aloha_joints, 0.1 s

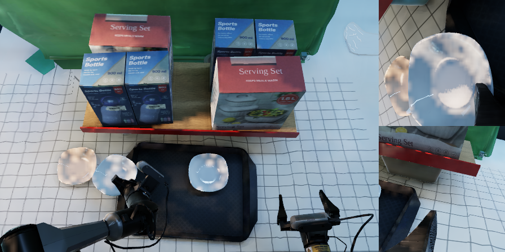R joints 4 0 2 -6 16 -5, 181 -292 155, 96 3 -26, 9 -98 20, 100. L joints -60 86 -37 50 59 -57, 231 185 83, 55 34 -76, -40 -70 -60, 4. Camera -2 6 964, 44 1 -90, 1 -100 0
[-1.056, 1.503, -0.646, 0.865, 1.024, -0.991, 0.04, 0.068, 0.006, 0.028, -0.108, 0.287, -0.090, 1.00]

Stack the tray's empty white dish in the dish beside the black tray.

[-0.909, 1.487, -0.657, 0.881, 1.034, -0.968, 0.00, 0.068, 0.006, 0.028, -0.108, 0.287, -0.090, 1.00]
